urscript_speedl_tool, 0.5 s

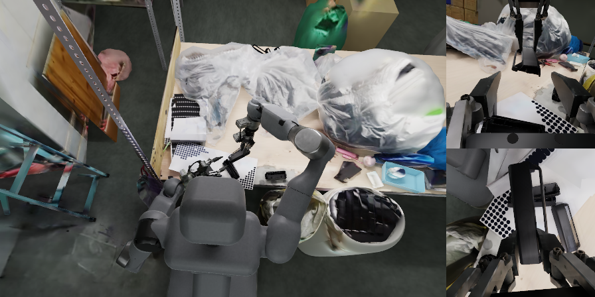R 135 1160 582, -13 95 -27, -48 18 86, 25. L 34 1173 530, 86 0 51, 50 -17 -85, 62. Camera 1342, 2 89 46, 100 -2 0

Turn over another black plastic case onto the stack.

speedl(in_tool([0.001, -0.001, 0.000, 0.00, 0.00, 0.00]), a=5) # right
rq_move(213) # right
speedl(in_tool([-0.002, 0.001, 0.054, -0.02, -0.02, 0.00]), a=5) # left
rq_move(74) # left
